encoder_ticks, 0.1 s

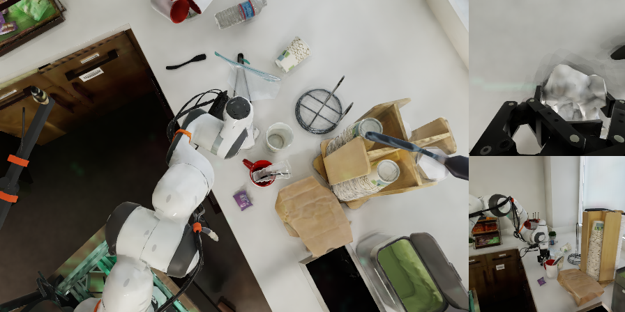R joints 22 41 -4 -100 3 141 91, 627 214 9, 0 0 -100, 97 26 0, 74. Camera 425 4 1460, 9 11 -99, 72 -69 -1
2302,2513,2002,912,2081,3650,3086,74

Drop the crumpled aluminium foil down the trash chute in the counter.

2302,2506,2002,908,2080,3647,3086,33
